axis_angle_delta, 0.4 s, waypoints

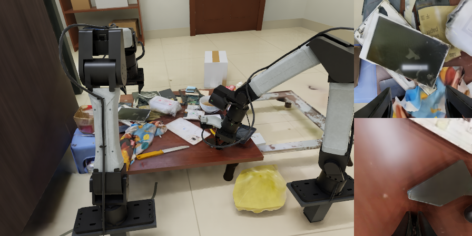R 238 -48 14, 12 25 -96, 90 -45 0, 8. L 457 260 160, 35 0 -94, 1 -100 0, 52. Camera -381 203 548, 84 -12 -53, -15 -99 0

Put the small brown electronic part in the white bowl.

right position: 0.0 -2.2 3.0; rotation: -0.24 0.07 -0.97 6.0; gripper: 0.0
left position: 0.0 0.0 0.0; rotation: -0.88 -0.35 -0.31 0.3; gripper: 5.2
